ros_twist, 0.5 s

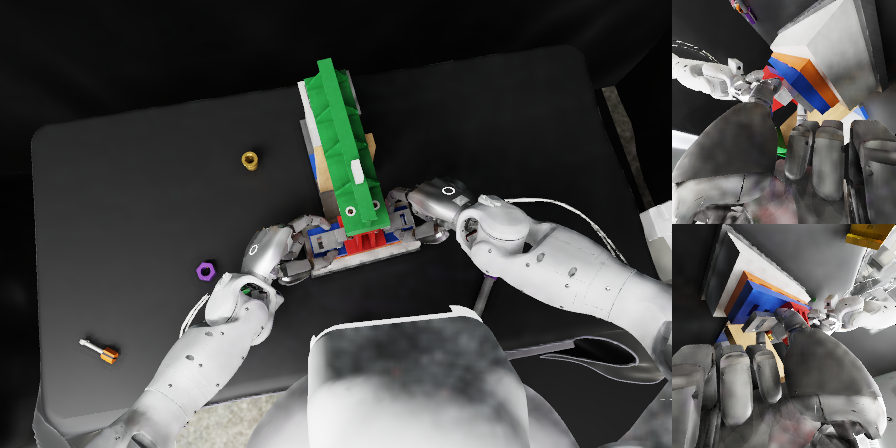R 415 -91 95, -5 50 -87, -99 -10 0, 30, tips -44 -77 196, -42 -118 197, -23 -78 94, -2 -80 88, 17 -86 79. L 399 37 80, 11 -86 -51, 99 13 -1, 40, tips -54 72 192, -53 122 192, -27 82 91, -7 83 86, 12 89 76. Camera 188 52 1101, 23 -3 -97, -13 -99 0

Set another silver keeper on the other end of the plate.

right_twist: {linear: {x: 0.000, y: 0.000, z: -0.009}, angular: {x: 0.00, y: 0.00, z: 0.00}}
right_gripper: {position: 0.023}
right_thumb: {thumb_x: 0.000, thumb_y: 0.000, thumb_z: 0.000}
right_index: {index_x: 0.000, index_y: 0.000, index_z: 0.000}
right_middle: {middle_x: 0.000, middle_y: 0.000, middle_z: 0.000}
right_ring: {ring_x: 0.000, ring_y: 0.000, ring_z: 0.000}
right_little: {little_x: 0.000, little_y: 0.000, little_z: 0.000}
left_twist: {linear: {x: 0.000, y: 0.000, z: 0.000}, angular: {x: 0.00, y: 0.00, z: 0.00}}
left_gripper: {position: 0.043}
left_thumb: {thumb_x: 0.000, thumb_y: 0.000, thumb_z: 0.000}
left_index: {index_x: 0.000, index_y: 0.000, index_z: 0.000}
left_middle: {middle_x: 0.000, middle_y: 0.000, middle_z: 0.000}
left_ring: {ring_x: 0.000, ring_y: 0.000, ring_z: 0.000}
left_little: {little_x: 0.000, little_y: 0.000, little_z: 0.000}
